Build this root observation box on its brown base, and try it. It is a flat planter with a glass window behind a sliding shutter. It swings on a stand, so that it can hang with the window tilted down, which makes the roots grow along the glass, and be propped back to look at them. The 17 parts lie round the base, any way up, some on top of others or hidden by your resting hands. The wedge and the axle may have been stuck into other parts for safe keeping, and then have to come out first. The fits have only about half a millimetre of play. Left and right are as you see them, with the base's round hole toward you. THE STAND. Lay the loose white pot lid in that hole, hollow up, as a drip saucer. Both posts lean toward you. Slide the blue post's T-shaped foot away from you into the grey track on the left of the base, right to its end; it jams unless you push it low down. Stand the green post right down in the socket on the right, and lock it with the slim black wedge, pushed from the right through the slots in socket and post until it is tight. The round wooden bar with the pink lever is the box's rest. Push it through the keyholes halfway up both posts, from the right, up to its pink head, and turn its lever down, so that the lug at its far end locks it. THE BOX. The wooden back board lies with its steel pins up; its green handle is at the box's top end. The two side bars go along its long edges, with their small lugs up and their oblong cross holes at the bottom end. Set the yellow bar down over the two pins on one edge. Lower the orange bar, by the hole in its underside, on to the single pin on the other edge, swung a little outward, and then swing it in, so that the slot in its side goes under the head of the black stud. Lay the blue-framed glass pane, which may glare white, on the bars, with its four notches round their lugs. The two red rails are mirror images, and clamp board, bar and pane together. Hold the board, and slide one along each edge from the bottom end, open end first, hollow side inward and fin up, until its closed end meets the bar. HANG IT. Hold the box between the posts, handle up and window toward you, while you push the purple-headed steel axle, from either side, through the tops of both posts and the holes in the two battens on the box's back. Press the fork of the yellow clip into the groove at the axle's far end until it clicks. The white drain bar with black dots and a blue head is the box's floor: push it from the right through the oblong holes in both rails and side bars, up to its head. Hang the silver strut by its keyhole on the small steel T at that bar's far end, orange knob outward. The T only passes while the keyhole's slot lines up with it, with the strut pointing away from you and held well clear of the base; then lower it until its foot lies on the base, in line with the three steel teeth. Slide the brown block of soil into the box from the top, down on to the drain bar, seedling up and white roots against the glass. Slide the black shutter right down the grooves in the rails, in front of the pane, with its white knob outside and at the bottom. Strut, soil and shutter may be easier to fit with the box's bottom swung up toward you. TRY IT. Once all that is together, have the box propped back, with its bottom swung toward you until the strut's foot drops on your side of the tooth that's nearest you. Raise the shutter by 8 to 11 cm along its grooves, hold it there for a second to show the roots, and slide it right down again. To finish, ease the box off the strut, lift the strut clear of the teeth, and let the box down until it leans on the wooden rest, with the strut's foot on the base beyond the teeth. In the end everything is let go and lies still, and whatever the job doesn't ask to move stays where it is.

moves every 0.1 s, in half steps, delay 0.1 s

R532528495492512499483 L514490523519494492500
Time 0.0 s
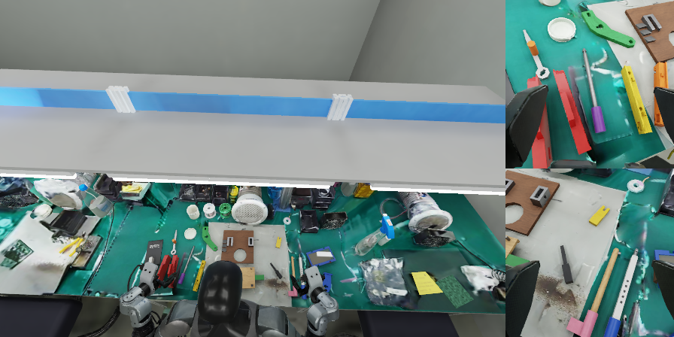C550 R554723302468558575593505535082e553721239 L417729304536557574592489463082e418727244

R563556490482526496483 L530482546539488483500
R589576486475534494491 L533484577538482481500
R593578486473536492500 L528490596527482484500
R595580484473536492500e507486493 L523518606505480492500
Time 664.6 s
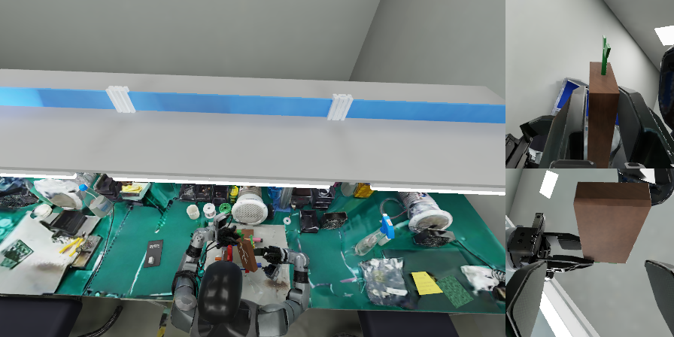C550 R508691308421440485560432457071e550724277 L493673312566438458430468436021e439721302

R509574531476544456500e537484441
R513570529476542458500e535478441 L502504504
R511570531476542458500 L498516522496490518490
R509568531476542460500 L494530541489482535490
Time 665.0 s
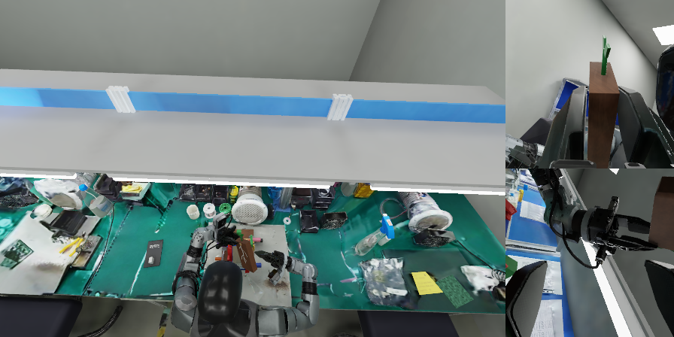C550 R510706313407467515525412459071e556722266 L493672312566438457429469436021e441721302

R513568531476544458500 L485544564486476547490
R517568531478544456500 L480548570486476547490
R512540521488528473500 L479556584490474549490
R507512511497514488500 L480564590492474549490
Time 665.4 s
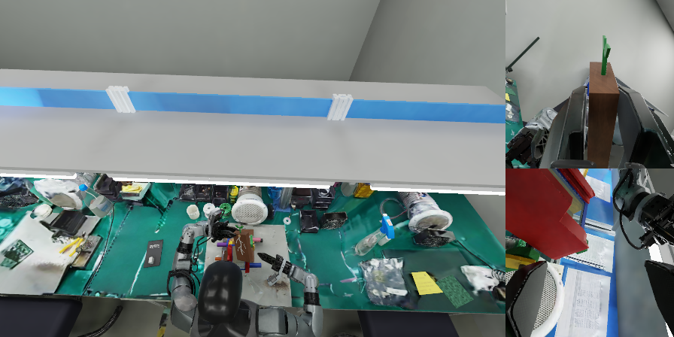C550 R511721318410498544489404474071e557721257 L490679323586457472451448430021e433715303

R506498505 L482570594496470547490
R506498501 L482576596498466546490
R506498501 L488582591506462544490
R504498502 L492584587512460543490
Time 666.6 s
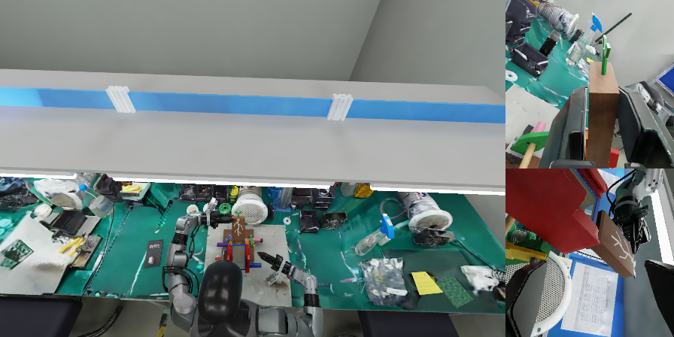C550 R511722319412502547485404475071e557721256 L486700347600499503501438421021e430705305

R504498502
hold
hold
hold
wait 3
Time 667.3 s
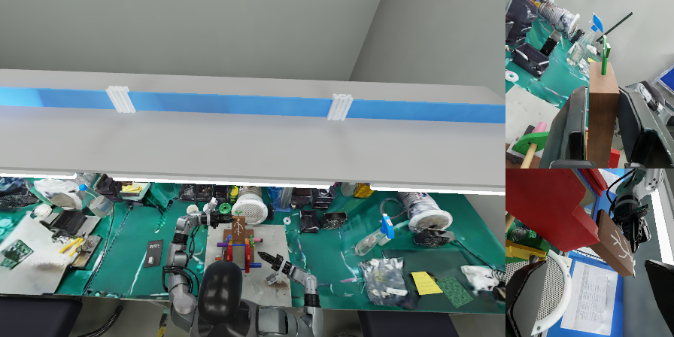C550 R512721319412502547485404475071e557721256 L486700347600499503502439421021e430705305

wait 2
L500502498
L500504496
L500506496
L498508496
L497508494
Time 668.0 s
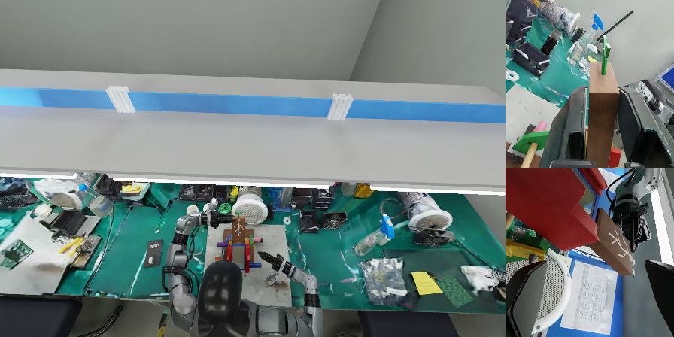C550 R512721319412501547485404475071e557721256 L486700347600500503502440420021e430706305

L497508494
L497506494
L498504496
L496502498
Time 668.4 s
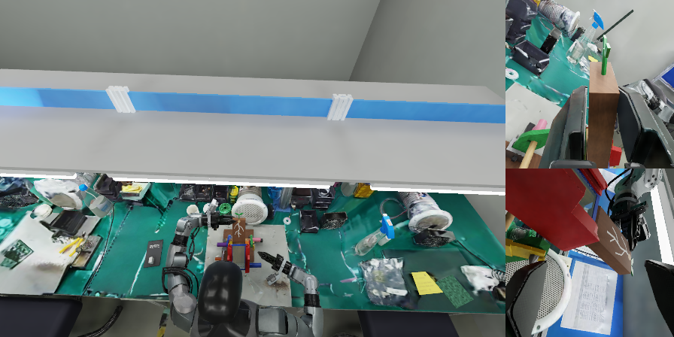C550 R512721319412501548485404475071e557721256 L486701346600500503502440420021e429707305

L496502498
L496502500
hold
hold
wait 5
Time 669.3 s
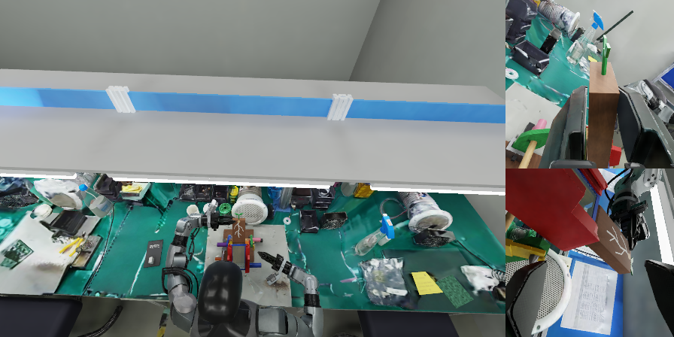C550 R512721319412501548485404475071e557721256 L486701346600499503502439421021e429707304

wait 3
L500500498
L500502496
L500504496
L502504496
L502504496
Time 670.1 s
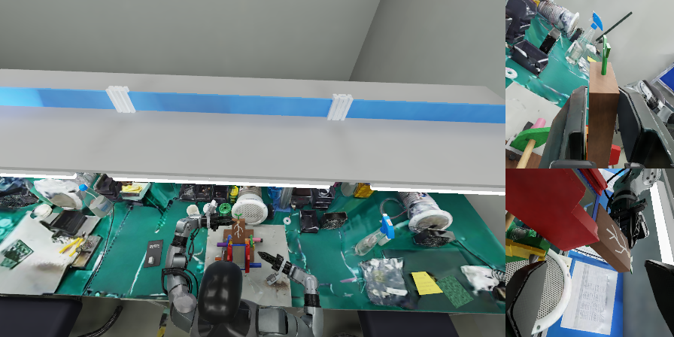C550 R512721319412501547485404475071e557721256 L485702346600498503501439421021e429708304

L502504496
L502504496
L502504496
L502504496
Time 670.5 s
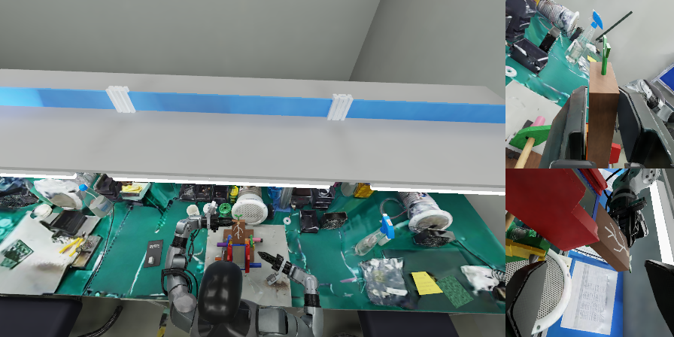C550 R512721319412501547485404475071e557721256 L486703345600499503501439421021e428709303

L502504496
L502506496
L501508494
L501508494
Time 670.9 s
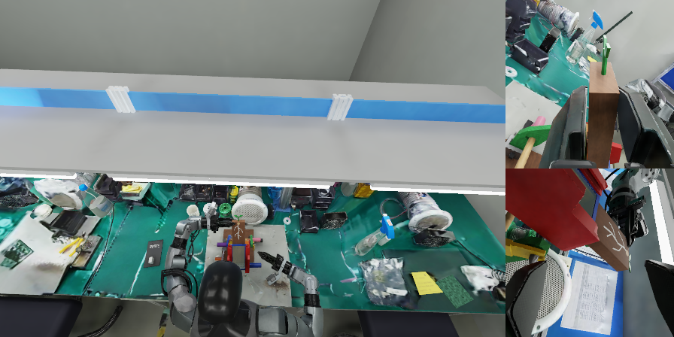C550 R512721319412501547485404475071e557721256 L486703345600498503501439421021e428710303

L501506494
L501504494
L502502496
hold
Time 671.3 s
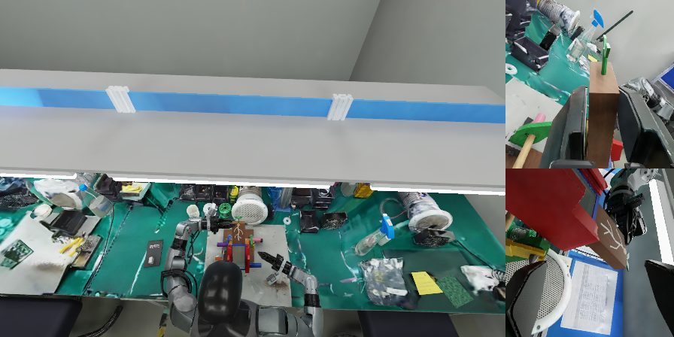C550 R512721319412501548485404475071e557721256 L486705344600499503502439421021e428711302

hold
hold
L501510492
L501520486
L502522482
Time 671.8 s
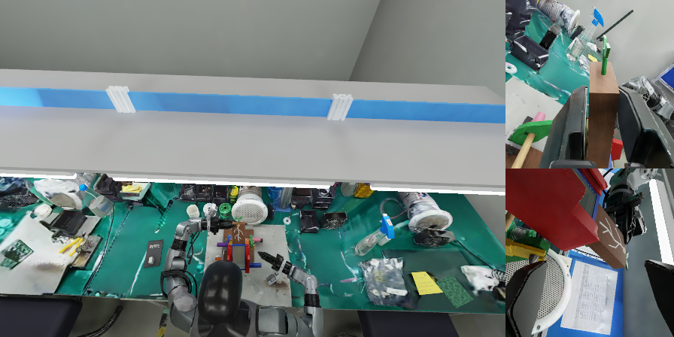C550 R512721319412501547485404475071e557721256 L486706343600499503502439421021e427712301

L502522482
L502520482
L501518484
L501514486
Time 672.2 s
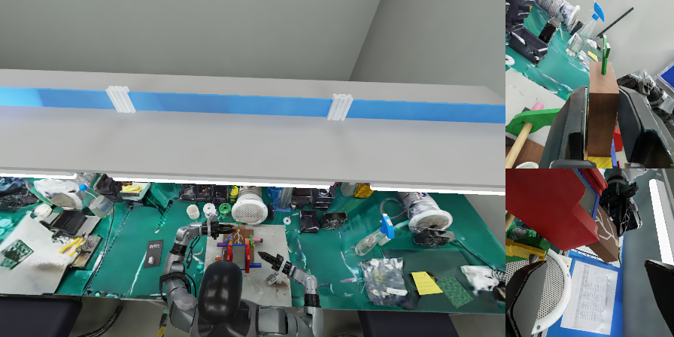C550 R512721319412501547485404475071e557721256 L486711340600499503502438421021e426716299

L501516486
L501516486
L501514488
L501512490
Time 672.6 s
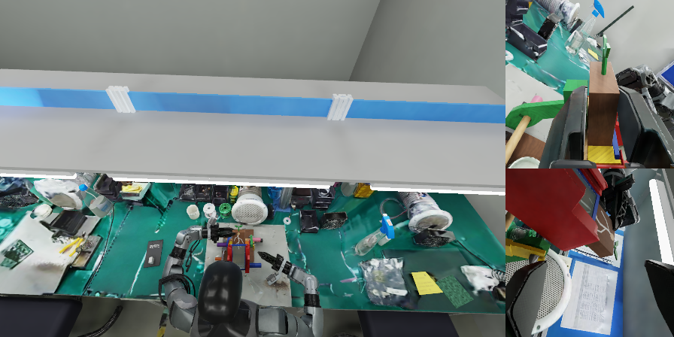C550 R512721319412501547485404475071e557721256 L486714337600499503502439421021e425718296

L501510490
L501510492
L501510492
L501510492
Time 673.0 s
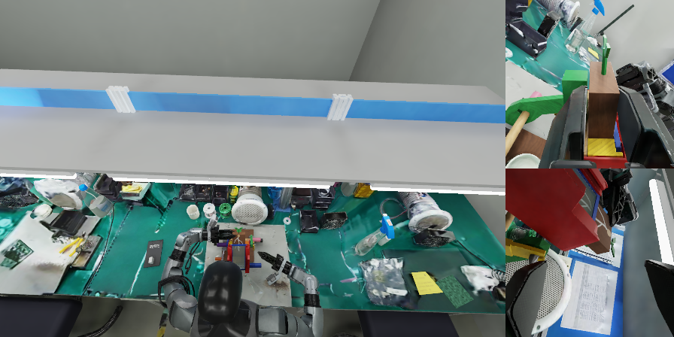C550 R512721319412501547485404475071e557721256 L486716336600499503502439421021e424720295

L501510492
L501508494
L501508494
L501508494
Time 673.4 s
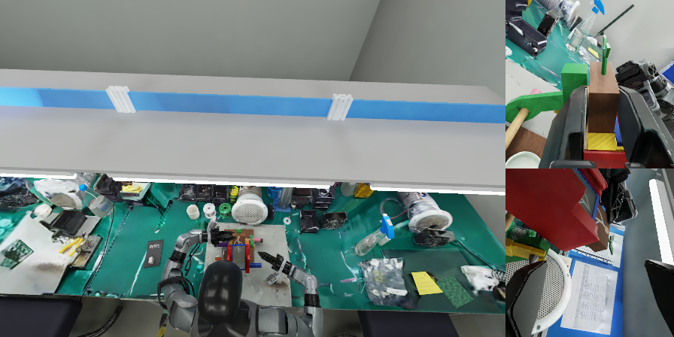C550 R512721319412501547485404475071e557721256 L486717335600498503502439421021e424721293

L501510494
L501512492
L501514492
L501516490
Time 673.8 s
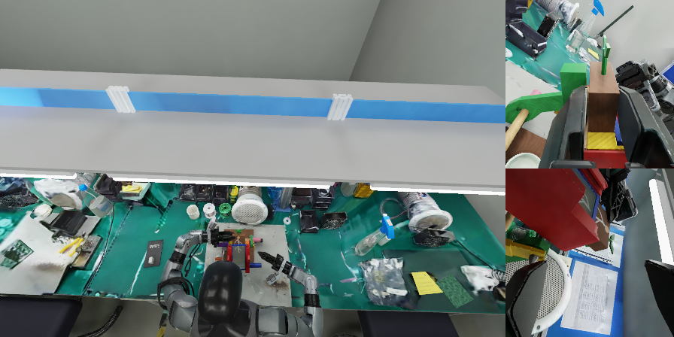C550 R512721319412501547485404475071e557721256 L486717334600498504502440420021e424721293

L501518490496502504490
L503518490496502504490
L503516490
L501514492
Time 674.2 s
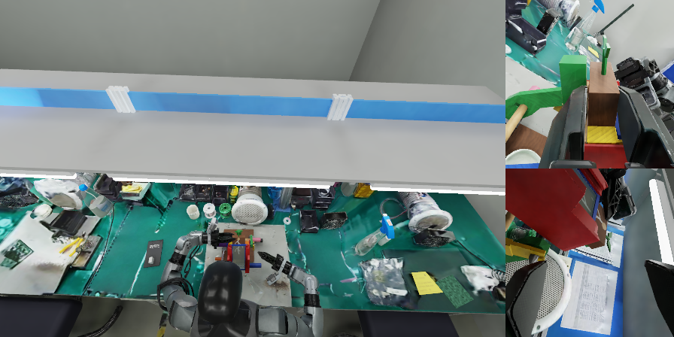C550 R512721319412501547485404475071e557721256 L486718333600498503502439421021e423722292

L501512492
L501508494
L502506496
L502506498
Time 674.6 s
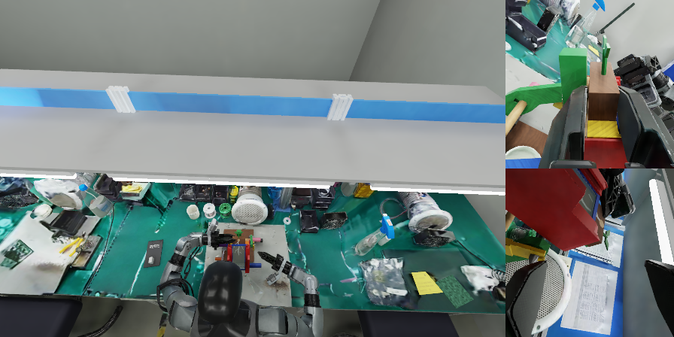C550 R512721319412501547485404475071e557721256 L486719333600499503502439421021e423723291

L500506498
L500506498
L500506498
L502506498
L500506498
L500504498
L500504498
L500504498
L500504498
L502504498
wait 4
L500500500500500500514
L498498500500500500510
L498498500500500498508
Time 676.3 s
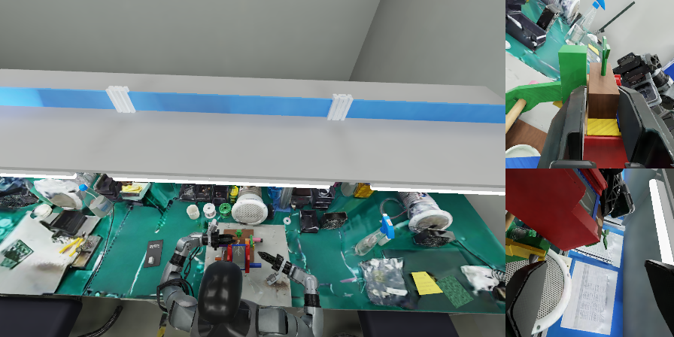C550 R512721319412501547485404475071e557721256 L486720332600499503502439421026e423723291

hold
hold
L498496504
L498496504
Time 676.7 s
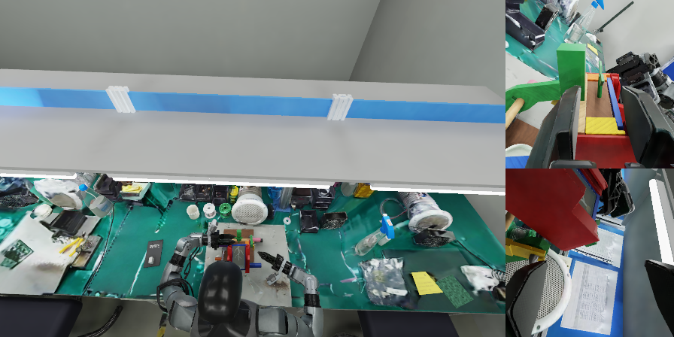C550 R512721319412501547485404475071e557721256 L486720332600499502501439421031e423723291

L498498504
L500498504
L500498504
hold
L498498504
L498498504
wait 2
L490498501
L482498502
L478498500
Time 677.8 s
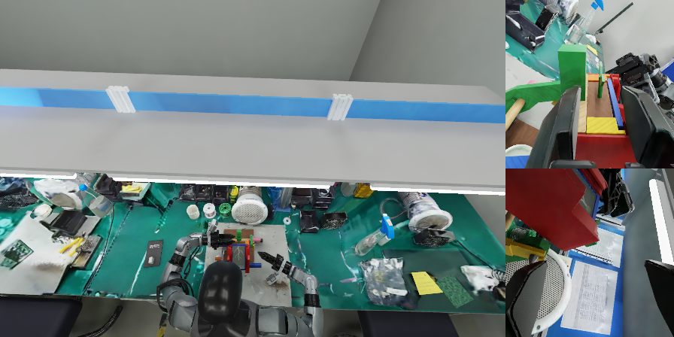C550 R512721319412501547485404475071e557721256 L485720332600498502501439421031e423723291

L478502500
L480502500
L482502502
L484502501
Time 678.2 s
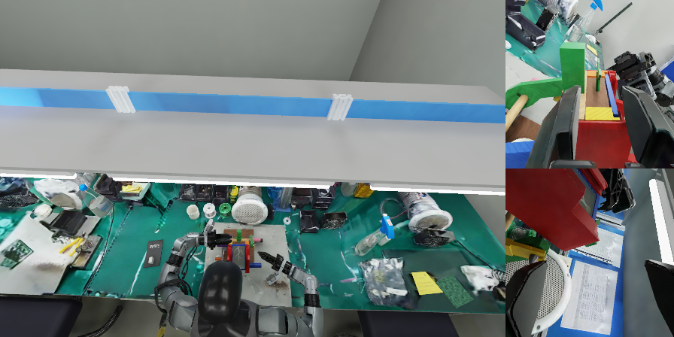C550 R512721319412501547485404475071e557721256 L482719332600498502501439421031e421722290

L486502501
L486502501
L486502501
L486504501
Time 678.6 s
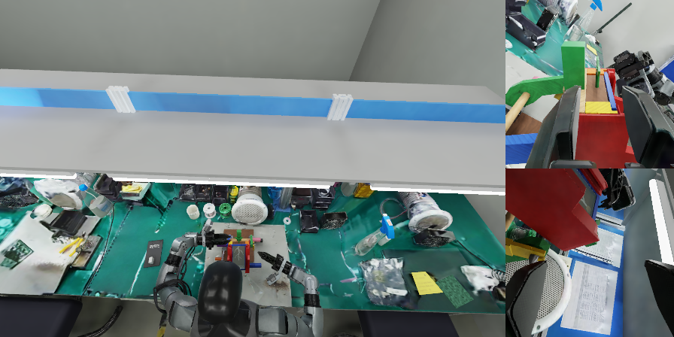C550 R512721319412501547485404475071e557721256 L480719332600498502501439421031e420721290

L486504501
L488504501
L488502501
L490502501
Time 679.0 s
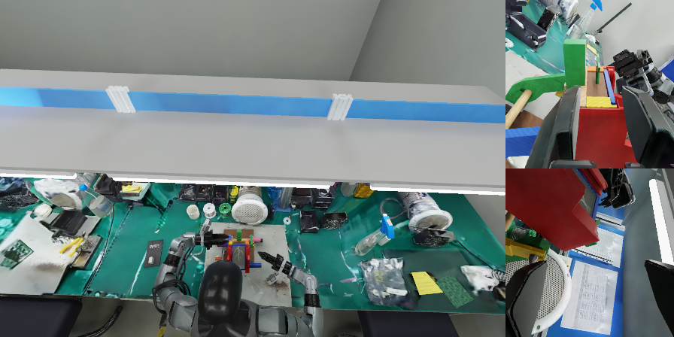C550 R512721319412501547485404475071e557721256 L478719332600498502501439421031e419721289

L488502501
L488504501
L488504501
L490504501500498502500
